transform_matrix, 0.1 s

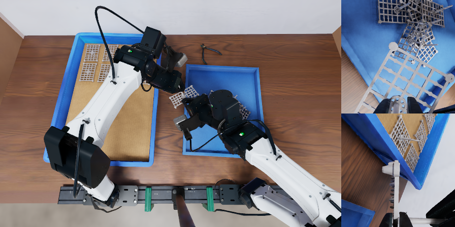R 306 -22 204, 61 60 -52, 38 36 85, 2. L 352 -5 226, 6 -63 -77, -50 -69 52, 11. Camera 55 28 794, 34 0 -94, 0 -100 0
right matrix: -0.699 0.377 0.608 0.306 0.715 0.360 0.599 -0.022 0.007 0.853 -0.521 0.204; gripper: 0.002
left matrix: 0.863 -0.503 0.059 0.352 -0.358 -0.687 -0.632 -0.005 0.358 0.524 -0.773 0.226; gripper: 0.011

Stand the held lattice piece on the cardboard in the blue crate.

right matrix: -0.699 0.376 0.608 0.306 0.715 0.361 0.599 -0.022 0.006 0.853 -0.521 0.205; gripper: 0.000
left matrix: 0.862 -0.504 0.062 0.352 -0.359 -0.692 -0.626 -0.003 0.358 0.517 -0.777 0.226; gripper: 0.000
